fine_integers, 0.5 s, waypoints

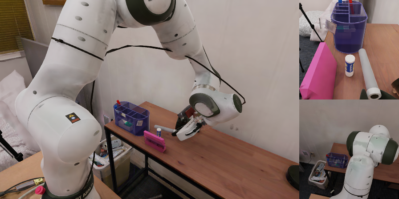R 483 -50 59, -2 71 -70, 100 0 -2, 20. Camera -136 -374 616, 69 54 -48, 62 -79 0
48277,-5031,5893,-17574,-17359,-7136,2004

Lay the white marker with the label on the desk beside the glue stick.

48679,-4772,3475,-16821,-16825,-8157,779
